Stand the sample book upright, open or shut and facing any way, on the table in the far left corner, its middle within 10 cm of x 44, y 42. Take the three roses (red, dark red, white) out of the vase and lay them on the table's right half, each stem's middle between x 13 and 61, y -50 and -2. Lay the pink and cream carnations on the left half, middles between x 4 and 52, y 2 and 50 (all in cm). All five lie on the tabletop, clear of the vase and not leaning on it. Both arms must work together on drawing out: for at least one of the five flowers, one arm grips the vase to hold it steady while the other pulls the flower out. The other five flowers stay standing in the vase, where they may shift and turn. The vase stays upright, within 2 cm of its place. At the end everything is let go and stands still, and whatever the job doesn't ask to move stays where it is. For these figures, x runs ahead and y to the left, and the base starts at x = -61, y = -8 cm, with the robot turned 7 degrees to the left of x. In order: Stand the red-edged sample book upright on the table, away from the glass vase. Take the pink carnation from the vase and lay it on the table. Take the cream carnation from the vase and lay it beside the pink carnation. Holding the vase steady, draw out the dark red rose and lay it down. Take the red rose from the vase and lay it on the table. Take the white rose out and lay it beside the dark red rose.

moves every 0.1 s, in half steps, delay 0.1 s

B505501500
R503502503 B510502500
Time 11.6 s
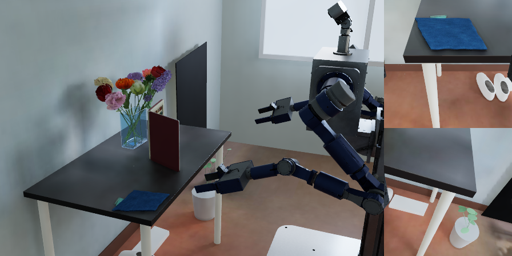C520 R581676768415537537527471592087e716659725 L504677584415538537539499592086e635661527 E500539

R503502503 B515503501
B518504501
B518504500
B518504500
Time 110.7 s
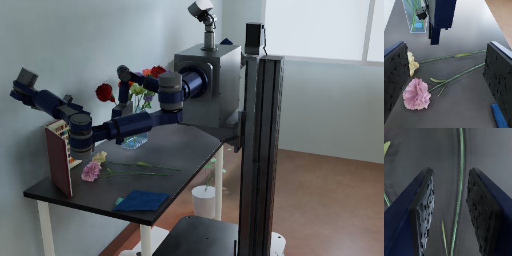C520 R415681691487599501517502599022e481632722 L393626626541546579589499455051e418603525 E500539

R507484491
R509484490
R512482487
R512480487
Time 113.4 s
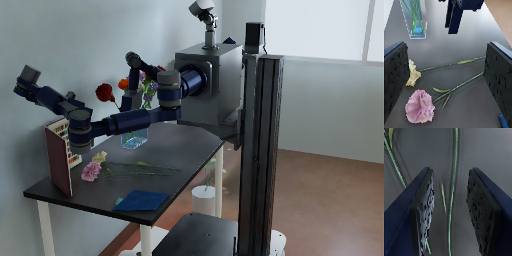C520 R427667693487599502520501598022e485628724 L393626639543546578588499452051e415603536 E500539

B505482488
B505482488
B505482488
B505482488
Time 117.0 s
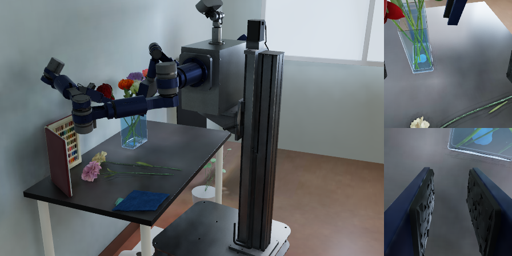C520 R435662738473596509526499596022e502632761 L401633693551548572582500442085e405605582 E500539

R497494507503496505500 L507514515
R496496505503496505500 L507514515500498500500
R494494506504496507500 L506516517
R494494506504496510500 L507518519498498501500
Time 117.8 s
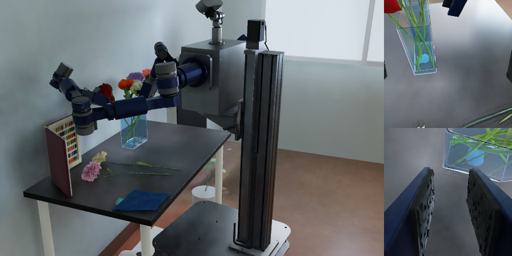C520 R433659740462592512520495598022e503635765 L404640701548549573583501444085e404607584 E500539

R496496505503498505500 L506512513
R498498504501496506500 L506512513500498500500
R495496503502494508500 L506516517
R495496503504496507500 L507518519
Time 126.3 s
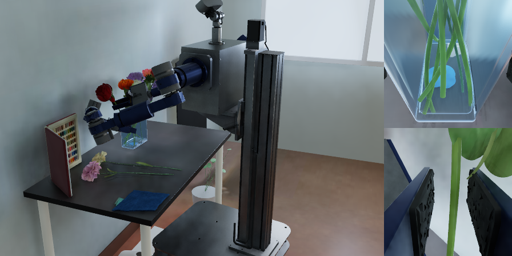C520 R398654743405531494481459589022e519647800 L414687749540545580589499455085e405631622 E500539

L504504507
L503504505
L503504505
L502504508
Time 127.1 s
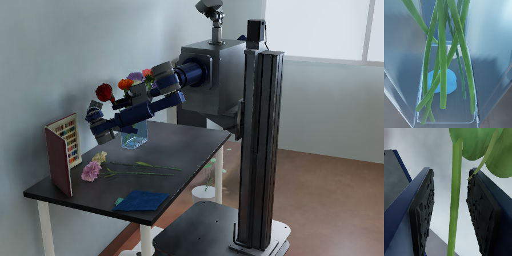C520 R398653743405531493480459589006e518647800 L416688752540545580589499455074e406632625 E500539

L500500500500500500494
L500500500500500500494
L500500500500500500494
L500500500500500500504
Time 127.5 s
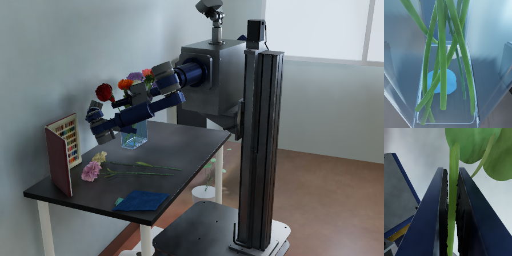C520 R398653743405531493480459589004e518646800 L415688752540545580589499455074e406632625 E500539

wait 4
R496490498
R495480496
R495476491
R492476491
R492474491498502501500
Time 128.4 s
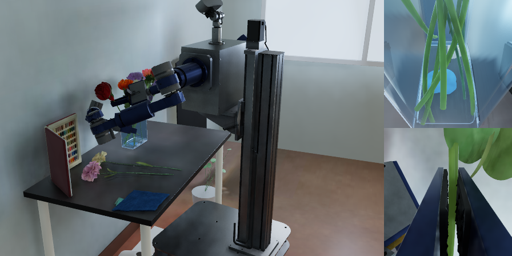C520 R397649741405531493480459589004e516645799 L415688752540545580589499455074e406632625 E500539

R496478493
R495480491
R492478491
R493476488
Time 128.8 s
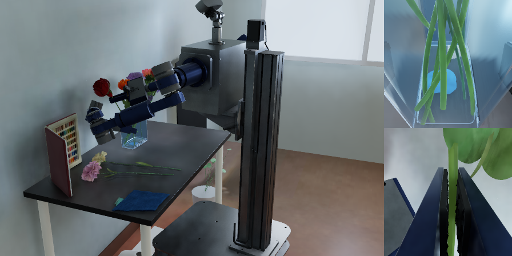C520 R395643739405530493481459589004e513643797 L415688752540545580589499455074e406632625 E500539

R493474488
R493474488
R493476488
R493478488
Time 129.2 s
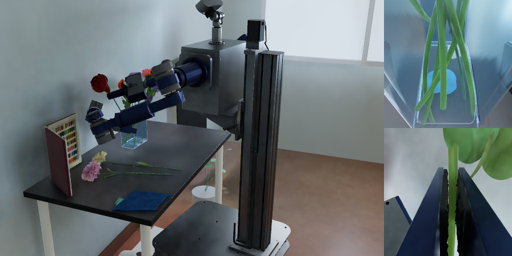C520 R394639737405530493481459589004e510640794 L415688752540545580589499455074e406632625 E500539

R493476488
R493476488e490496480
R492476486e490496480
R492474486
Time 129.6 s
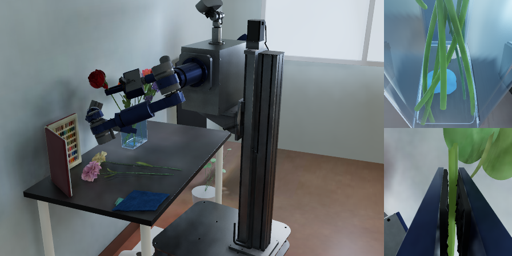C520 R392633734405530493481459589004e507638791 L415688752540545580589499455074e406632625 E500539

R493476488
R492476486
R492478486
R492478486
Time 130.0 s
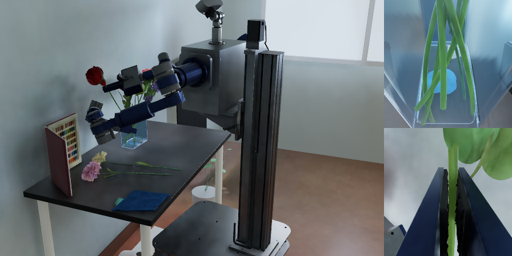C520 R390629732405530493481459589004e504635788 L415688752540545580589499455074e406632625 E500539

R492476486
R491476485
R491478485
R492478484
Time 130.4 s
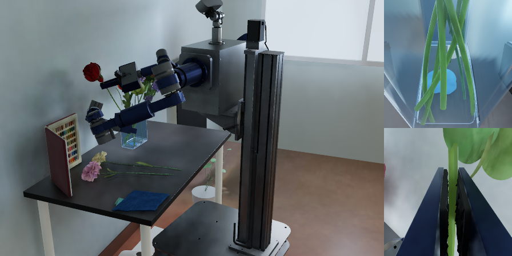C520 R388624729405530493481459589004e502632785 L415688752540545580589499455074e406632625 E500539

R492478484
R491478485
R491478485
R491480485
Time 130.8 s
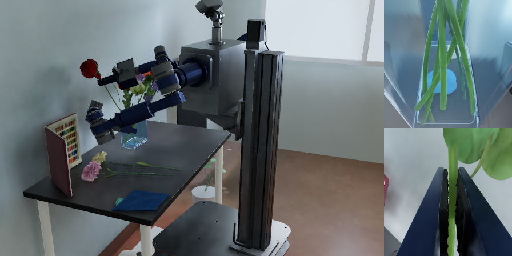C520 R387619725405530493481459589004e499628781 L415688752540545580589499455074e406632625 E500539

R491480485
R491478485
R491478485e494490475
R491478485e494490475
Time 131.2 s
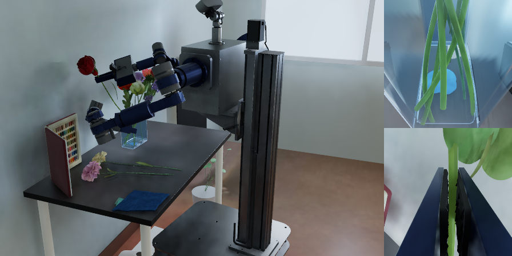C520 R384614722405530493481459589004e497625777 L415688752540545580589499455074e406632625 E500539

R491478485
R492478486
R493476488
R493476488
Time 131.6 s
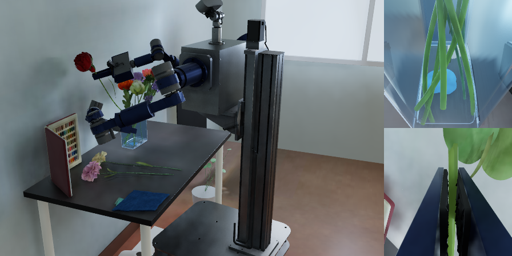C520 R382609719405530493481459589004e496621773 L415688752540545580589499455074e406632625 E500539

R493476488
R494476490
R495474491
R496482493
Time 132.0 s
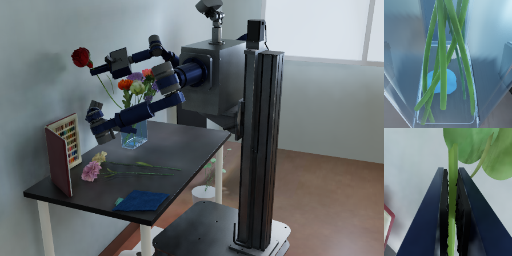C520 R381605717405530494481459589004e494618770 L415688752540545580589499455074e406632625 E500539

R500492496
hold
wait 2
R496490498
R495480491
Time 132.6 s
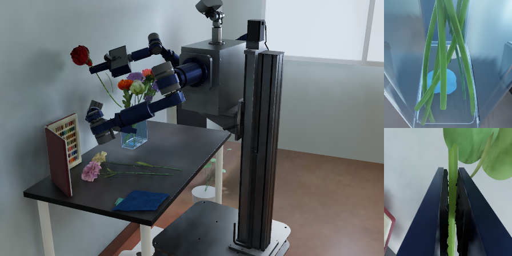C520 R381603717405531494481459589004e494615769 L415688752540545580589499455074e406632625 E500539

R493474488
R495480491
R510492494500498496500
R524500493501498490500
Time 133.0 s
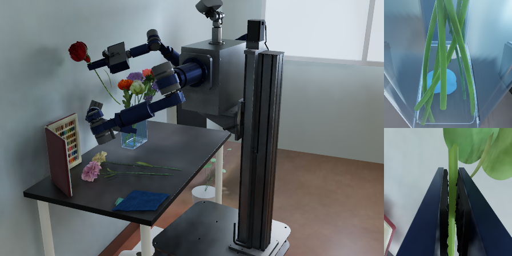C520 R381600715406532493480459589004e493612767 L415688752540545580589499455074e406632625 E500539

R519500493500498493500
R517506497500498493500
R522514501500500493500
R524514502500498493500
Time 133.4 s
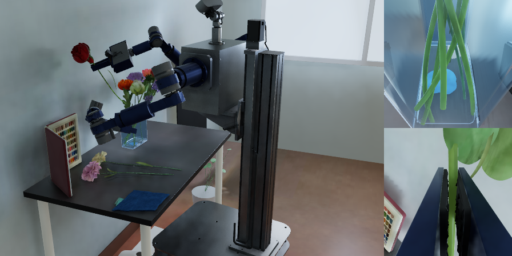C520 R386600714408538492476460589004e493612767 L415688752540545580589499455074e406632625 E500539

R524512502502498492500
R524516502502500492500
R523514500500498493500
R523514500500498493500
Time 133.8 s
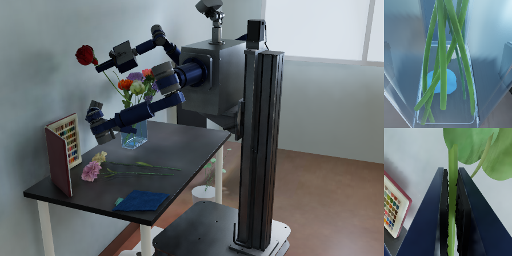C520 R390603714410543491473461588004e493612768 L415688752540545580589499455074e406632625 E500539

R514510501
R514510501501500495500
R522514501500498493500
R524514502500498493500
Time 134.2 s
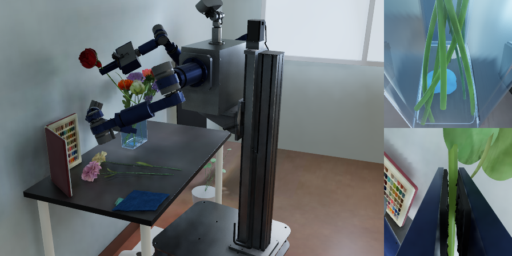C520 R394606714412547491471462588004e493613768 L415688752540545580589499455074e406632625 E500539

R523516503500500493500
R522516501500498493500
R524516502502498492500
R524516502502500492500
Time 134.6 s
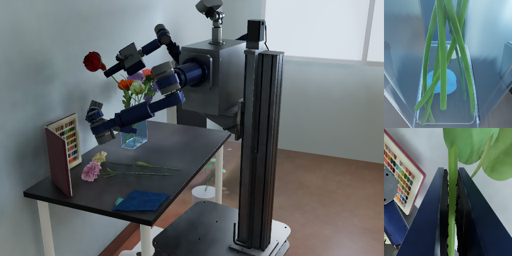C520 R400610715416553491467463587004e493614769 L415688752540545580589499455074e406632625 E500539

R520512502500500493500
R520514502500498493500
R522516501500498493500e504514495
R522518501500498493500e504514495
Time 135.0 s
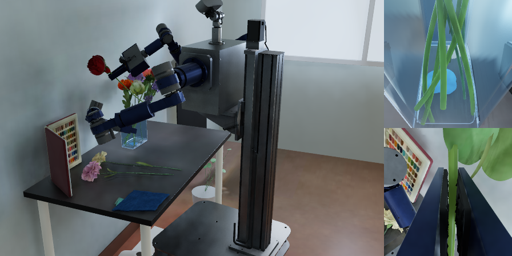C520 R404613715418557491465464586004e494615769 L415688752540545580589499455074e406632625 E500539

R522518501500500493500
R523516503500500493500
R523516503500498493500
R522518501500498493500
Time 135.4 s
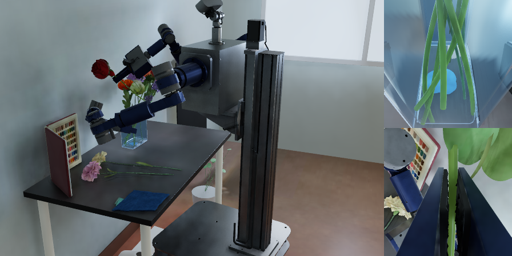C520 R409616716422561490462466586004e494617769 L415688752540545580589499455074e406632625 E500539

R519516500501500495500
R520516502501500495500 L500500500500500500514
R520518502500498493500 L500500500500500500512
R520518502500500493500 L500500500500500500505
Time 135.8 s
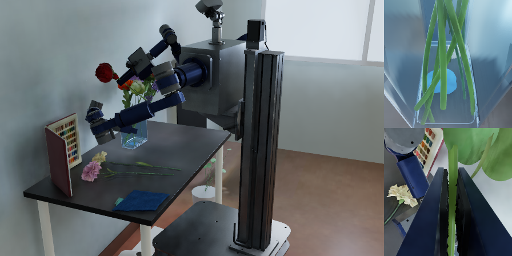C520 R413620716425565490460467585004e495618769 L415688752540545580589499455085e406632625 E500539

R523518503500500493500
R521518504500498493500
R520520502501500495500
R520520502501500495500
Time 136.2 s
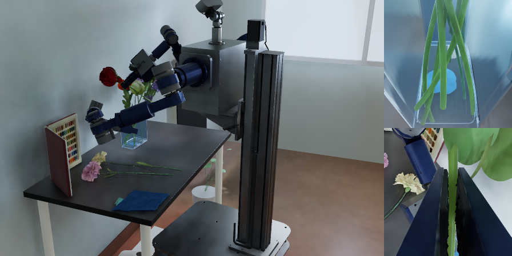C520 R418624717428569490458468585004e495620770 L415688752540545580589499455085e406632625 E500539

R518516503500500493500
R518516503500500493500
R520520502
R520520502501500495500
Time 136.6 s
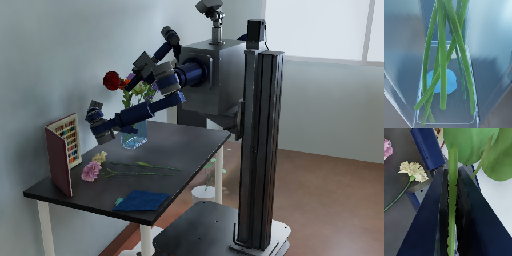C520 R423628717432572490456470585004e496622770 L415688752540545580589499455085e406632625 E500539

R518520503500500493500
R518520503500498493500
R520522502501498495500
R520522502501500495500
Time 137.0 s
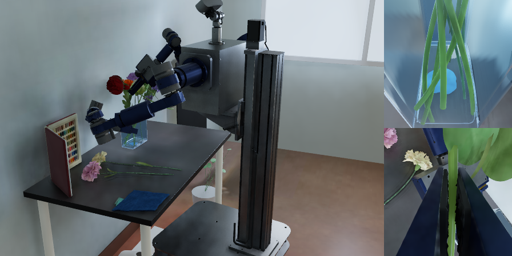C520 R427632718435576490454471584004e497624771 L415688752540545580589499455085e406632625 E500539

R517518501501500495500
R515518502500500496500 L497498495
R518520503499500494500 L495496491
R518522503500500493500 L494494490
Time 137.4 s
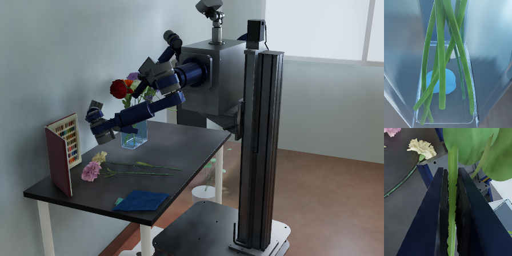C520 R430636718438578490453473584004e498626771 L415688751540545580589499455085e406632624 E500539

R518522503501500495500 L495494489
R518522503501500495500 L495494489
R518520503501500495500 L494494490
R518520503499500494500 L494494490
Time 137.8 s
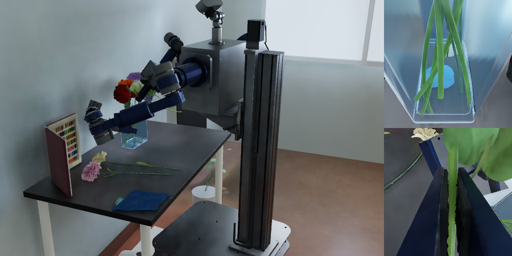C520 R434640719442581491451474584004e499628772 L414687748541545580589499455085e405631622 E500539

R515518502 L495496491
R515520502501500495500 L493494488
R516522504501500495500 L492490484
R516522504501500495500 L491490482
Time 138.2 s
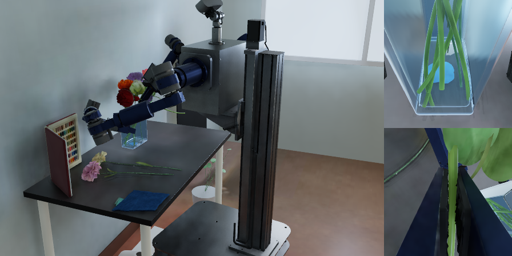C520 R437645720445583491450476584004e500630772 L413685746541545580589499455085e405630619 E500539

R518524503501500495500e510518494 L490490483
R517524501500502496500e511518495 L490490483
R515522502499502494500 L491490482
R516522504501500495500 L492490484
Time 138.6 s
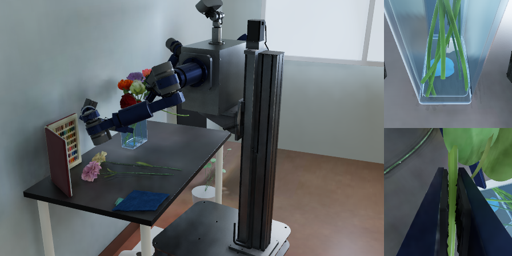C520 R441650720448585491450478584004e502634772 L411683742541545580589499455085e404629616 E500539

R515520502501500495500 L492492486
R514520503 L493492488
R515522505500500496500 L496492490499498503500
R516524504500500493500 L498492492
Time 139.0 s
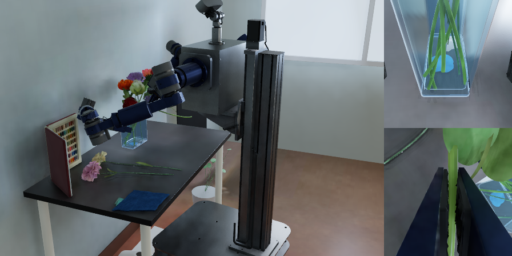C520 R444655721452587491449480584004e504636773 L410681739540545580590499456085e403628613 E500539

R516524504501500495500 L496494490
R516524504500502496500 L496494490
R515524505500502496500 L496492490499500503500
R514524503501500495500 L496492490
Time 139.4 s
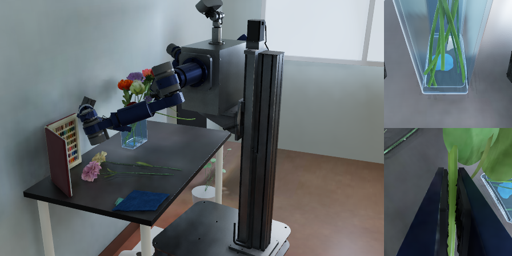C520 R447659722455589492449481584004e505638774 L410680737539546580590500456085e403626611 E500539

R513520502 L496494493
R514520503500502496500 L499494494498500501460
R513524506500502493500 L501490495498498504460
R513524506500500493500 L501490495497498507460
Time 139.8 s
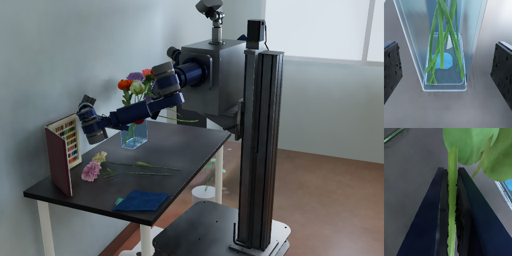C520 R450664722458590492449483584004e507641775 L409678736538547579590501456049e402624609 E500539

R513524506500502493500 L501490494497500507471
R513526506501502494500 L501490494499500506489
R513526506500502496500 L501490494498498504500
R513526506499502494500 L501490494498498504500
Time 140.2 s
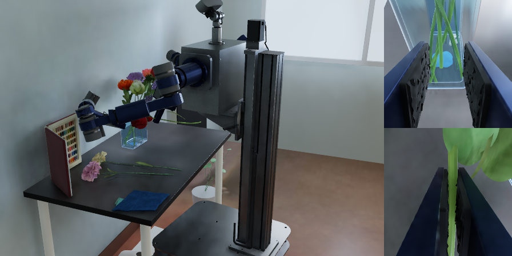C520 R453670724463593493449486585004e509643776 L410676735535551579590504457021e401620606 E500539

R510522505 L501492497499500506500
R506522506500502496500 L501492497499500506500
R505524509500504493500 L503488498499498506500
R505526509500504493500 L505488497499498506500
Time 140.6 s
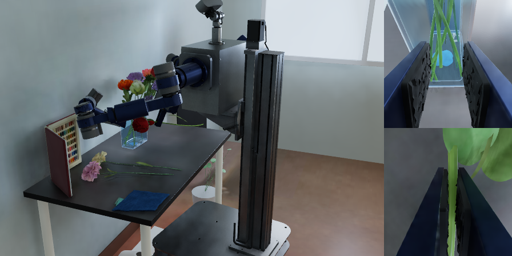C520 R455674725466594494449487585004e511645777 L411674734533553578590506458021e400617605 E500539

R504526510501502494500 L503488498499498506500
R504526510500502496500 L503488498499498506500
R505526509499504494500e513514499 L505488497499498506500
R506526510500504493500e512514497 L503488498499498506500
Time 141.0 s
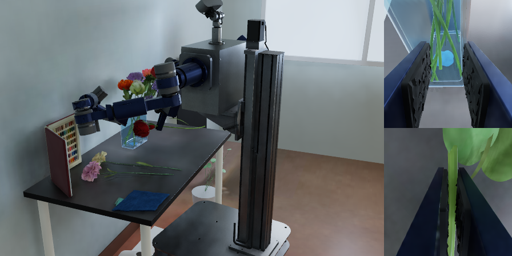C520 R456680727470595494451490586004e513647778 L412671733530555578591509459021e399613604 E500539

R497524511500504496500 L503486498
R491524512500506496500 L504484500502496503500
R491524512500506496500 L507486500502496503500
R491522512500506496500 L507486500502498503500
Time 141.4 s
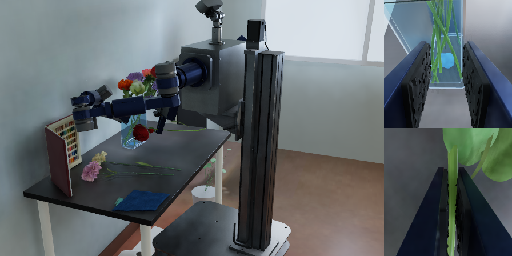C520 R455685729473596495454492588004e514649778 L413669733527555579591512461021e398609602 E500539

R491522512500506496500 L506486499502496503500
R488522512500506496500 L506486499502496503500
R492518510 L503488501
R494518506 L503490501504498502500
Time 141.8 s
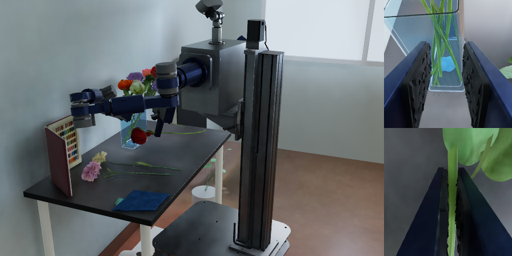C520 R453690732476597496457493590004e515650778 L415665733524555580592514463021e398606601 E500539

R494524506501502497500 L506490501
R495526508500504496500 L504490502503498501500
R494526506 L504490502504496500500
R493526507499504498500 L506490501504496500500
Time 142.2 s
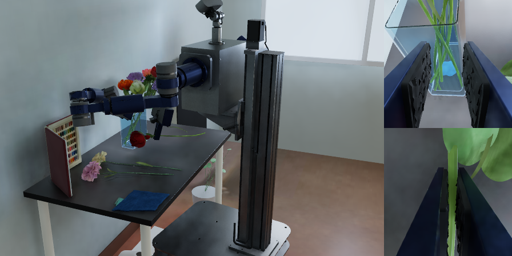C520 R451695733478597496458494591004e516650779 L416663734521552583593515466021e398605600 E500539

R494526509 L506490501504498500500
R495526508501504497500 L504490502503498501500
R496520505 L504492502503496501500
R497522502 L504492502e505516492
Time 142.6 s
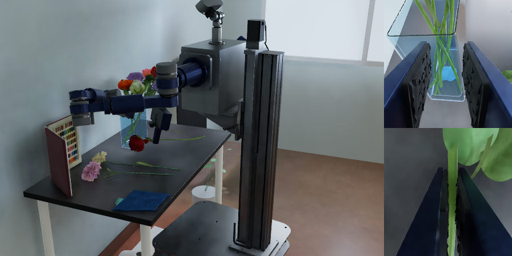C520 R450701735479598497460495592004e517652779 L416661734519550584594516469021e398606599 E500539

R498526501 L505492504503498498500
R499528503 L506492506505496497500
R499528503 L508492505503496498500
R500522500 L507494503
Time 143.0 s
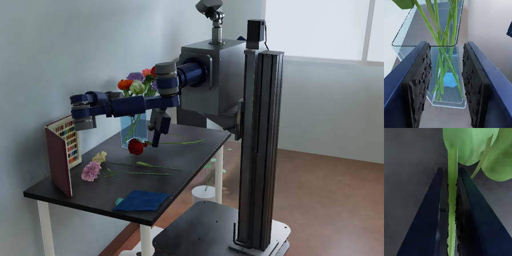C520 R449705735479598496461495592004e518652779 L417659735518548586595515472021e399610597 E500539

R500510500 L507488507505494497500
L508482514507490493500
L508492509504494495500
L509492511504494495500
